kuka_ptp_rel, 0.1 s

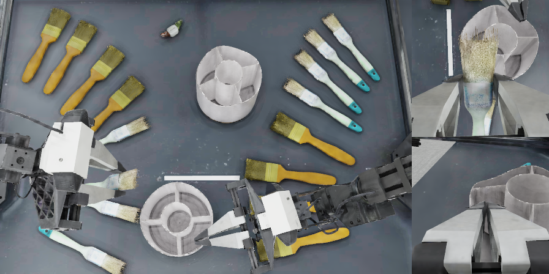R joints 13 23 47 0 -64 -1, -119 1 112, -25 96 -13, 97 26 0, 0. L joints -9 -28 43 7 32 -11, -40 129 220, -6 -67 -74, -100 4 4, 25. Camera -148 -4 822, 28 0 -96, -1 -100 0

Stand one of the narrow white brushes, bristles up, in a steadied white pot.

L: PTP_REL {A1 -0.30, A2 0.45, A3 0.27, A4 0.29, A5 -4.70, A6 -0.37}
L: GRIP(0.0)
